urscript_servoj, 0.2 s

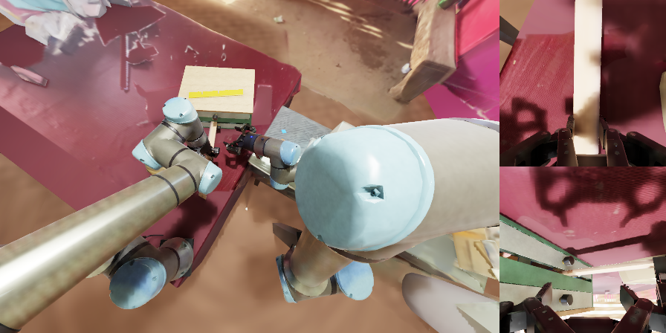R joints 96 -58 133 -216 -48 -28, 507 68 107, 50 73 -46, -83 56 0, 87. L joints 56 -85 126 -129 -91 -29, 419 175 64, -4 2 -100, 8 100 2, 34. Camera 180 -2 680, 30 -3 -95, -3 -100 2
servoj([1.6738, -1.0160, 2.3160, -3.7674, -0.8384, -0.4853]) # right
rq_move(1) # right
servoj([0.9748, -1.4860, 2.2022, -2.2477, -1.5854, -0.5027]) # left
rq_move(157) # left

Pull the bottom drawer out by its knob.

servoj([1.6933, -1.0313, 2.3030, -3.7205, -0.8814, -0.4540]) # right
rq_move(116) # right
servoj([1.0179, -1.4472, 2.1564, -2.2392, -1.5820, -0.4593]) # left
rq_move(255) # left
